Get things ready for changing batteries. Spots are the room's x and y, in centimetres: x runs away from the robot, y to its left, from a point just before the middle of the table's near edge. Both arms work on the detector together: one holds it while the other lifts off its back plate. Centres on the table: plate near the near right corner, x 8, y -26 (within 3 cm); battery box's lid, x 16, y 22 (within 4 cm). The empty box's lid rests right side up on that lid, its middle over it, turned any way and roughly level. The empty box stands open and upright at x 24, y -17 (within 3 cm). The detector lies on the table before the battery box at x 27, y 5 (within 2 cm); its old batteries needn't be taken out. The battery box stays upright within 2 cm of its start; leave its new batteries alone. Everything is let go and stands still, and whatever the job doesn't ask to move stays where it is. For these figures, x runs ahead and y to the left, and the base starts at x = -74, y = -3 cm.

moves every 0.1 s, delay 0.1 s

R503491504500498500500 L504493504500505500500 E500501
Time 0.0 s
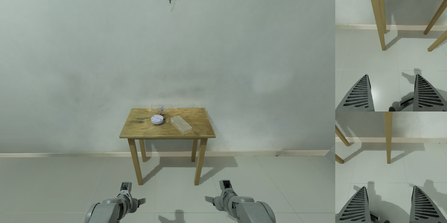C532 R567714349502586551600499498119e555610230 L447716346502587549600498500119e435609230 E500533

R507483508500496500500 L508486507500510500500
R513468516500492499500 L513474514500518501500
R517457522500490499500 L516467519499524502500
R521449527500488499500 L514460524499527504500
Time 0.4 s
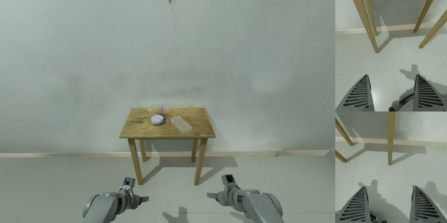C532 R570705353498586551600499506119e561611233 L454709349512587547598497481119e428608235 E500533

R522446528500488498500 L514456527500528504500
R523443529500487497500 L514453529500529505500
R520442527500486498500 L514452530500529506500
R518440525499485497500 L514449534500528507500
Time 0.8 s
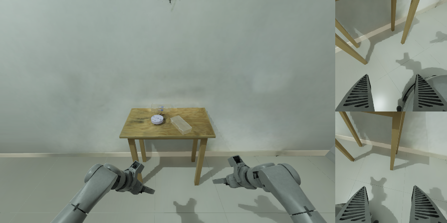C532 R577681364488586549596498527119e583607245 L466691358528589535578499437119e410596260 E500533

R514439523499484497500 L514447536500527508500
R505436518498482496483 L514443539501526510486
R497436512497481495483 L514440544502525512486
R487443501496482493494e562428545 L517437546503523514495
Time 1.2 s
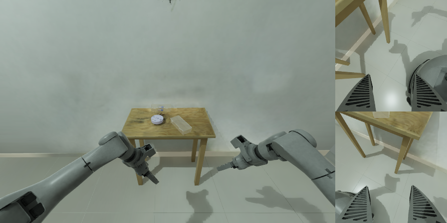C532 R573659369477589540585499552101e605593261 L476673366528594518546504411104e407576288 E500533

R478448493495482492500e549424545 L520434549504522515500
R467457484495484493500e533430544 L524436546504520515500
R465459487498487493500e518440542 L526438544504518516500
R460465490499488494500e505452540 L524447535504515513500e547436537
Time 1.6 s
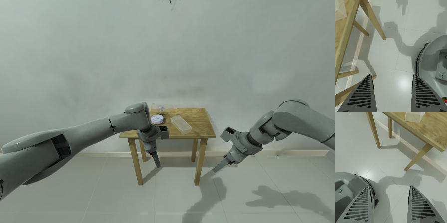C532 R560651358476594524573501569101e618573275 L482656377513598513519511402104e418555310 E500533

R459465496500489496500 L522455530503513510500e541443524
R464469500501491498500 L514466524503509507500
R469478496500492498500 L512476515502506504500
R479486496500495498500 L506490505501503502500
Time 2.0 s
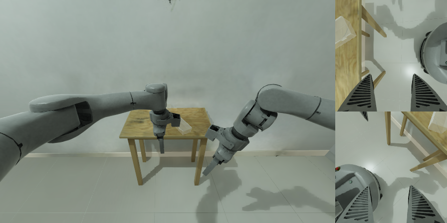C532 R543642350478596516561501579101e617559288 L490641387501599514501514401104e433536320 E500533

R485489500501496499500 L502496503e506484502
R493495499 Le504486501
R497498498e500493503 L500494505
R499500497e501494502 L501498501
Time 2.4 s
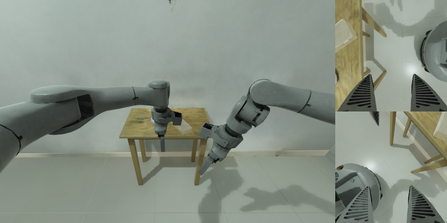C532 R540640350479596516558499581101e615556293 L490640388501599515500515401104e435532321 E500533

R498496502
R499498500
hold
hold
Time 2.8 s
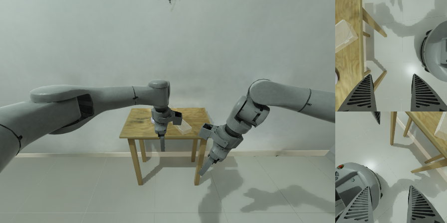C532 R540639350479596516558499581101e615555293 L490640388501599516500516401104e435531321 E500533

hold
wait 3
B505501501
B510501501
B515501500
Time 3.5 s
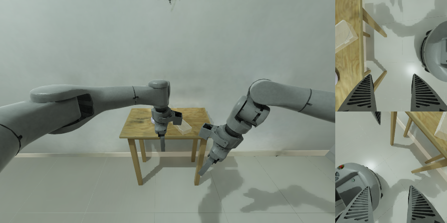C532 R539639350478596516558499581101e616555293 L490640388501599515500515401104e435531321 E500533

B518502500
B520502501
B521502500
B521503500
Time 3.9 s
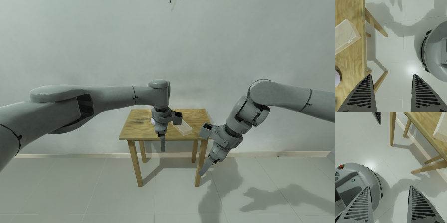C533 R543638351478596516558499582101e619554294 L494639388500599515500515401104e439530321 E500533

B521503500
B521503500
B521503500
B521503500
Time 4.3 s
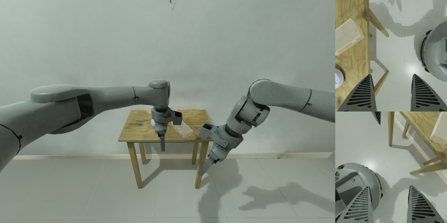C532 R540638351478596516558500581101e616553294 L491638389501599515500515401104e436530322 E500533

B522503501
B522503501
B522503500
B522503500
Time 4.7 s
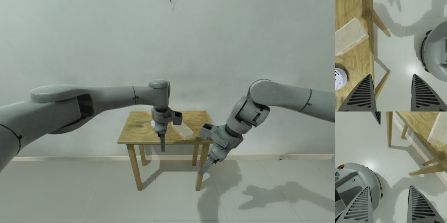C532 R540639351478596516558500581101e617554294 L491639389501599515500515401104e437531322 E500533

B521503500
B521503500
B521503501
B521503501
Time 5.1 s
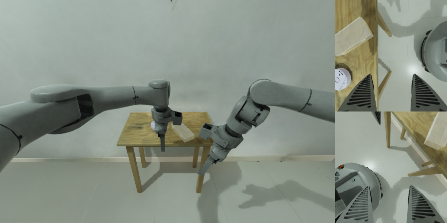C533 R536639351479596516558500581101e612555294 L487639389501599515500515401104e432531322 E500533

B521503500
B521503500
B521503500
B522503501
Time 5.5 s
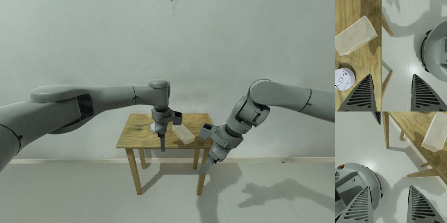C532 R539638348478596516557500582101e616554291 L490638385500599515501515401104e436530317 E500533

B522503500
B522503500
B522503501
B521503500
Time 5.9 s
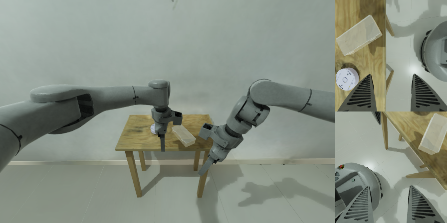C532 R540636352479596516558500581101e616551294 L491636390501599515500515401104e436528323 E500533

B521503500
B521503501
B521503500
B521503500
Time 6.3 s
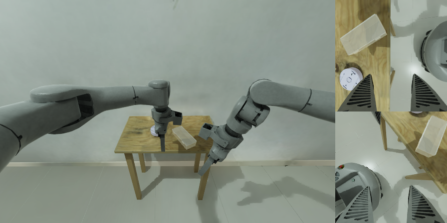C533 R539638348478596516558500581101e615553291 L490638386501599515500515401104e435530319 E500533

B521503500
B521503500
B522503501
B522503501
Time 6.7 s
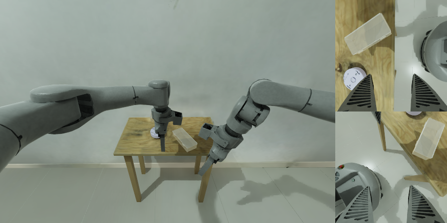C532 R538635351479596516559500581101e613550293 L489635389501599515499515401104e434527322 E500533

B522503500
B522503500
B521503500
B521503501
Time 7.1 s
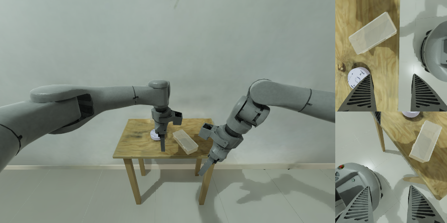C532 R540639352478596516558500582101e617554295 L491639389500599515500515401104e437531322 E500533

B521503501
B521503500
B521503500
B521503500
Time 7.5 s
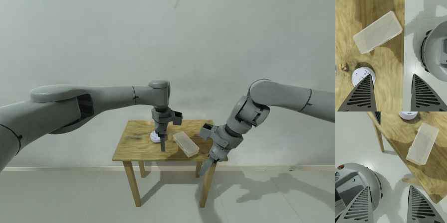C532 R544637352478596516558500582101e620553295 L495638390500599515500515401104e440529322 E500533

B521503500
B522503501
B522503500
B522503500
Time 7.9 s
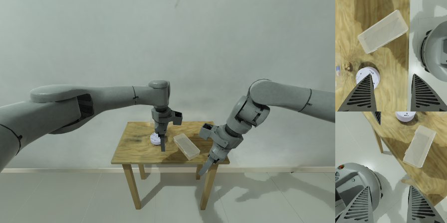C532 R538639350478596516558500581101e615554292 L490639387501599515500515401104e435531320 E500533

B522503501
B521503500
B521503500
B521503501
